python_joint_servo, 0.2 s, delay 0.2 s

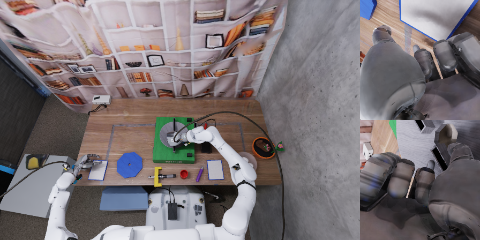R joints -2 -36 -54 -90 -90 60 -1, 571 7 140, 63 0 -78, 1 -100 0, 33, tips -52 -141 232, -48 -182 231, -19 -137 132, 1 -142 128, 18 -151 119. L joints 77 67 -5 -69 -27 -13 -25, 445 534 52, 7 -67 -74, 69 57 -45, 54, tips -84 133 223, -85 200 223, -42 139 132, -21 145 131, -2 149 119. Camera 58 -13 1304, 49 -2 -87, -1 -100 1
right.servo_j([-0.031, -0.623, -0.940, -1.571, -1.573, 1.044, -0.014])
right.gripper.move(0.033)
right.move_thumb(-0.052, -0.141, 0.232)
right.move_index(-0.048, -0.182, 0.231)
right.move_middle(-0.019, -0.137, 0.132)
right.move_ring(0.001, -0.142, 0.128)
right.move_little(0.018, -0.151, 0.119)
left.servo_j([1.345, 1.175, -0.086, -1.205, -0.474, -0.223, -0.432])
left.gripper.move(0.054)
left.move_thumb(-0.084, 0.133, 0.223)
left.move_index(-0.085, 0.200, 0.223)
left.move_middle(-0.042, 0.139, 0.132)
left.move_ring(-0.021, 0.145, 0.131)
left.move_little(-0.002, 0.149, 0.119)

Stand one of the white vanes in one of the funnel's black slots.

right.servo_j([-0.031, -0.624, -0.941, -1.572, -1.572, 1.044, -0.014])
right.gripper.move(0.036)
right.move_middle(-0.019, -0.138, 0.131)
left.servo_j([1.244, 1.116, 0.003, -1.106, -0.424, -0.287, -0.438])
left.gripper.move(0.053)
